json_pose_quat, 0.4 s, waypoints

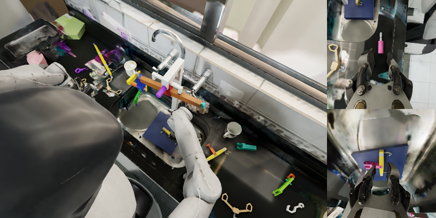R 453 -24 -78, -1 -1 -100, -100 7 1, 31. L 264 411 46, 7 -72 -69, -99 -11 1, 32. Camera 149 -174 931, 35 28 -89, 62 -78 0
{"right": {"position": [0.453, -0.024, -0.078], "rotation": [0.005, 0.681, -0.733, 0.000], "gripper": 0.031}, "left": {"position": [0.264, 0.411, 0.046], "rotation": [0.265, 0.688, -0.611, 0.287], "gripper": 0.032}}

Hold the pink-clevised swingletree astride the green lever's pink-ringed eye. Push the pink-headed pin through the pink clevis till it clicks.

{"right": {"position": [0.452, -0.023, -0.079], "rotation": [0.005, 0.680, -0.733, -0.003], "gripper": 0.032}, "left": {"position": [0.265, 0.414, 0.042], "rotation": [0.256, 0.685, -0.622, 0.280], "gripper": 0.033}}
